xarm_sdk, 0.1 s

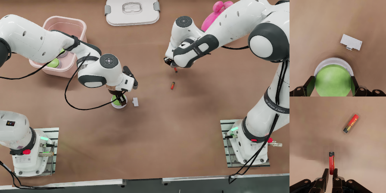R 392 -207 44, 0 1 -100, -23 97 1, 9. L 203 97 56, -2 -1 -100, -89 -45 3, 67. Camera -272 -23 1195, 39 -1 -92, -5 -100 -1
right.set_servo_cartesian([392.5, -207.3, 43.9, 179.6, 0.0, -167.0])
right.set_gripper_position(94)
left.set_servo_cartesian([203.4, 97.0, 55.9, 178.5, 0.3, -63.1])
left.set_gripper_position(675)

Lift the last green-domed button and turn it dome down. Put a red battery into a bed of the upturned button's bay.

right.set_servo_cartesian([387.3, -206.0, 100.6, 179.6, 0.0, -180.1])
right.set_gripper_position(2)
left.set_servo_cartesian([208.3, 100.3, 109.5, 179.1, -1.7, -60.5])
left.set_gripper_position(278)
